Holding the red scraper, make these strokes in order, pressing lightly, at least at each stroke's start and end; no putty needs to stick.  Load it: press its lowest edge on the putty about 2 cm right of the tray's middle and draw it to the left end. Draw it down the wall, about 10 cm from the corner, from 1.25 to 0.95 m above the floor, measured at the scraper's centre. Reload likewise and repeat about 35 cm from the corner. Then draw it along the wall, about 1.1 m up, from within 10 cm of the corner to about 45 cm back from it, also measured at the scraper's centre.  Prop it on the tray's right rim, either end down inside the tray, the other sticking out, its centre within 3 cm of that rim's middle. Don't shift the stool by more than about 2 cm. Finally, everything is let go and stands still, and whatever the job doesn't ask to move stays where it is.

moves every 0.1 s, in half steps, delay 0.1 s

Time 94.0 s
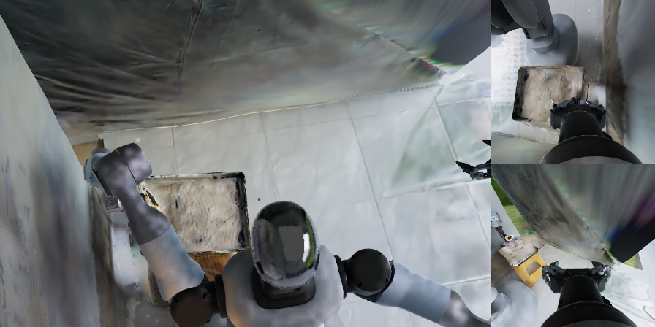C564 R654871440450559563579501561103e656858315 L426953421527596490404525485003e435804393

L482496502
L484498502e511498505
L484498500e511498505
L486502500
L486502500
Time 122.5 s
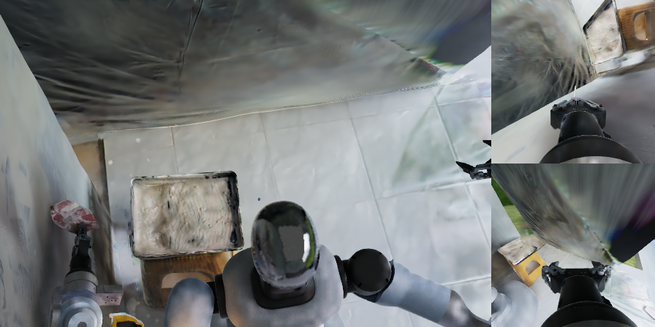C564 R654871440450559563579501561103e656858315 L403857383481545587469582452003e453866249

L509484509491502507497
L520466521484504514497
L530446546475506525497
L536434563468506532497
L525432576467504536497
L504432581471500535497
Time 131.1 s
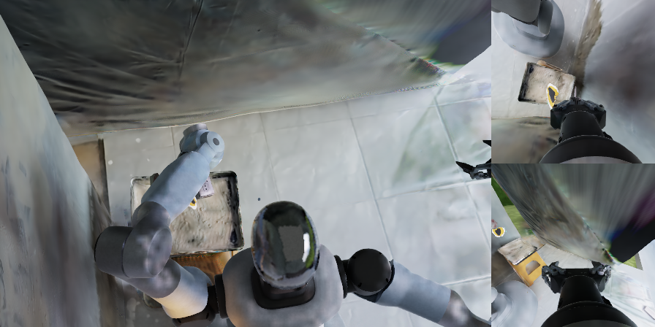C564 R654871440450559563579501561103e656858315 L452887411461592497414463465003e449773342

L584618535468516482497
L581618531472514482497e483578663
L582620525474512483497e472596654
L586622521474510481497
L584622521478506481497
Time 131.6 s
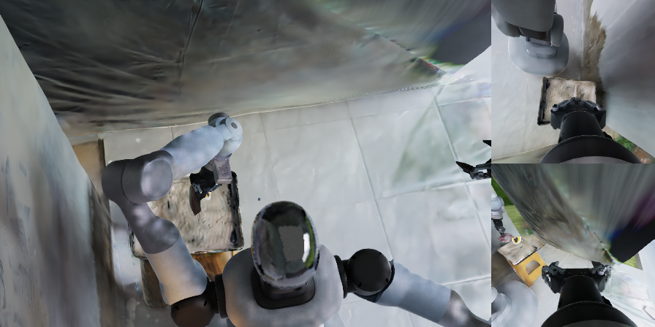C564 R654871440450559563579501561103e656858315 L472917419474594477405471486003e446789382

L580622520482502482497e494620610
L575620514484500482497e482630594
L576618508484496480497
L554586505488496484497
L534556502493498491497e482578530
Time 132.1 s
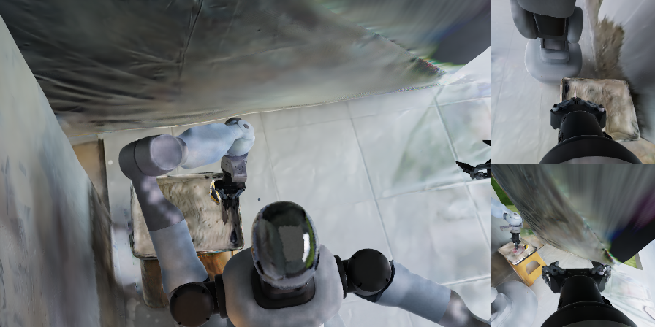C564 R654871440450559563579501561103e656858315 L491946422489593464402484490003e446816406

L518524504e478550513
L512508498
L504500502
hold
hold
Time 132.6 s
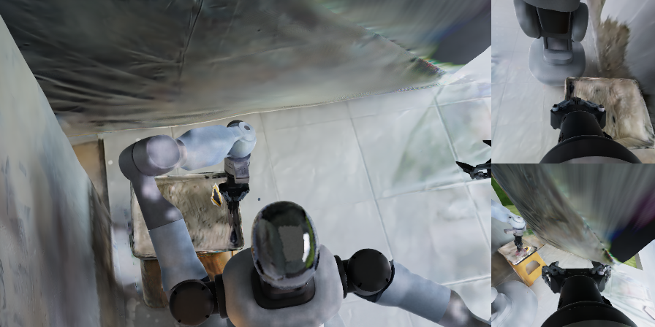C564 R654871440450559563579501561103e656858315 L494951423492592462401487490003e444825410

hold
L505500507
L509500511
L509500509e485530506
L509500509e479536505
L515502508
L513500510
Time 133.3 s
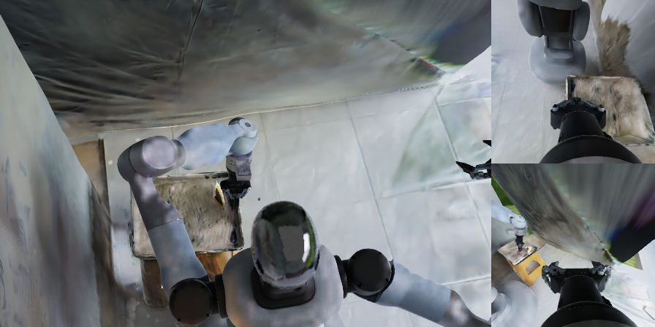C564 R654871440450559563579501561103e656858315 L496951425492592462401487490003e443829411

L511500511
L511500511e499520506
L511500505e495520505
L512500500
L510500499
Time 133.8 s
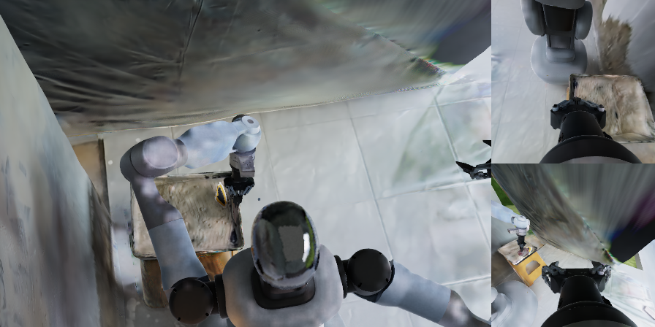C564 R654871440450559563579501561103e656858315 L498951427492592462401487490003e443832412

L510500499
L512500500
L512500500
L512500500
L510500497e501512504
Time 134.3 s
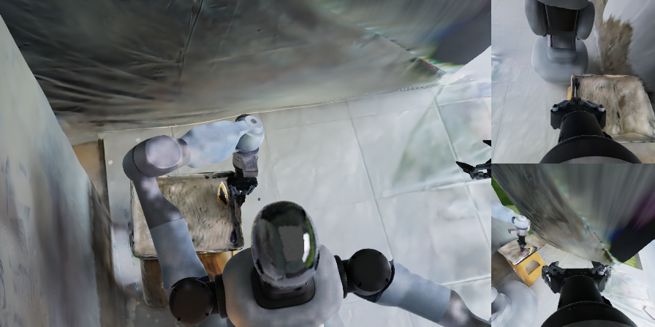C564 R654871440450559563579501561103e656858315 L501951428492592462401487490003e445833412

L510500497e499512504
L512500500
L510500501
L512500500
L500500500
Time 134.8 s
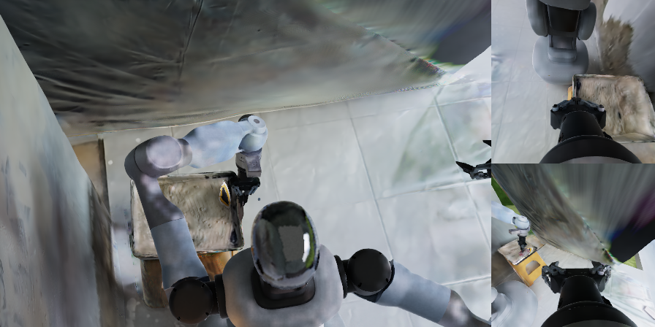C564 R654871440450559563579501561103e656858315 L502951428491592462401486490003e445834413

hold
hold
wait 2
L506500499
L512500500
L516500498
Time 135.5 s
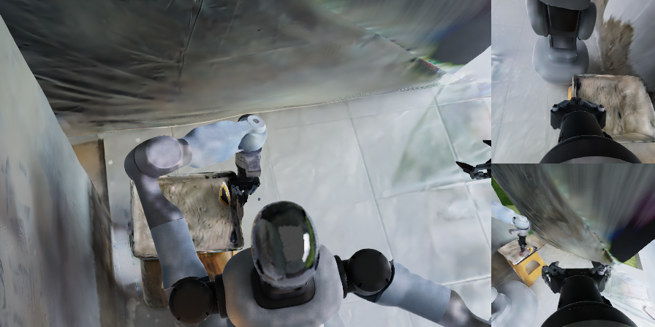C564 R654871440450559563579501561103e656858315 L502951428491592462401486490003e445834413

L518500498
L522500499
L524500499
L528500500
L531498498
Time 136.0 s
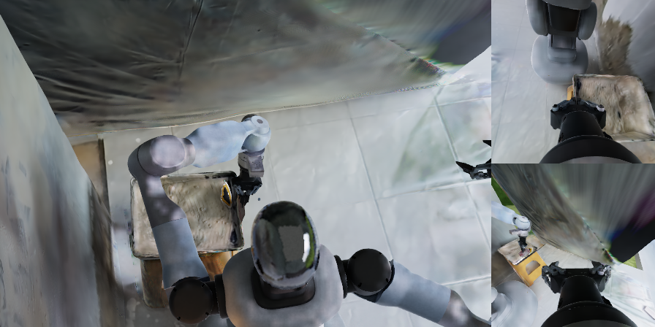C564 R654871440450559563579501561103e656858315 L503951428489592462402485490003e447835414

L533498498
L534498498
L538498499
L541498497
L537498497
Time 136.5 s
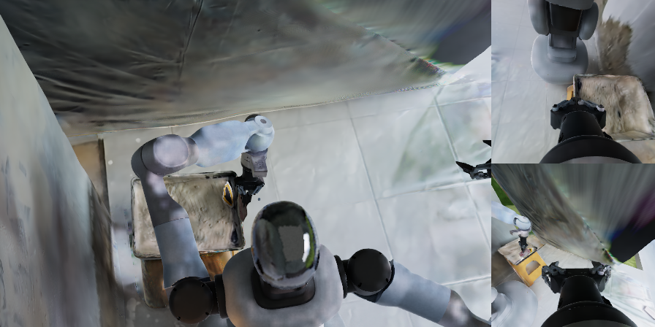C564 R654871440450559563579501561103e656858315 L505952428488592462402483490004e449835415

L531498496
L527498495
L527498495
L527498495
L527498495
L527498495
L527498495
L533498496
L537498497
L541498495
L543498495499498494496
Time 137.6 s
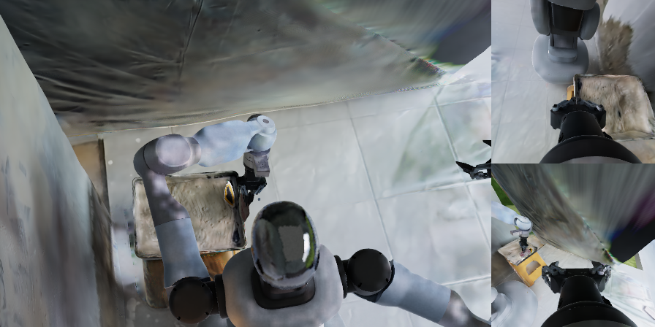C564 R654871440450559563579501561103e656858315 L506952428488592463402483490004e451835415

L543498493499498494496
L543498493499498494496
L541498493499498492495
L541498493499500492495e505514505
L539498493499500492495e503514504
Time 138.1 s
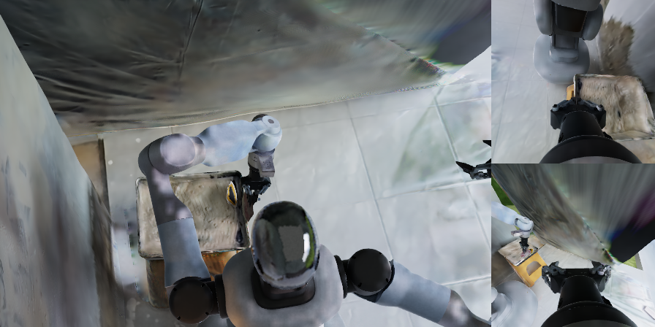C564 R654871440450559563579501561103e656858315 L510952428487592463402483490005e453835416

L533498494499498492495
L527498495499498494495
L525498495499498494495
L525498495499498494495
L525498495499498494495
L525498495499498494495
L525498495499498494495
L509498491499498494495
L493498489499498494495
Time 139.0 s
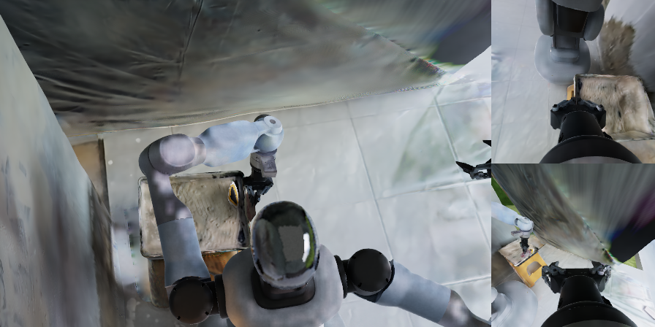C564 R654871440450559563579501561103e656858315 L511951428488592463402484490005e452837416

L470498484
L458498483
L465498487
L467498494
L467498494
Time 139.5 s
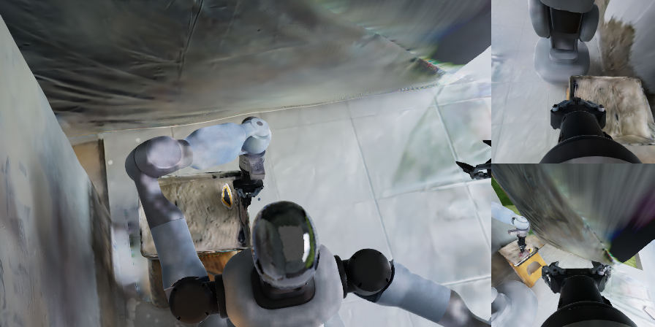C564 R654871440450559563579501561103e656858315 L504951425492592462401487490003e445835413

L467498494
L474498495
L478500497
L482500498e497486496
L482498498e499484496
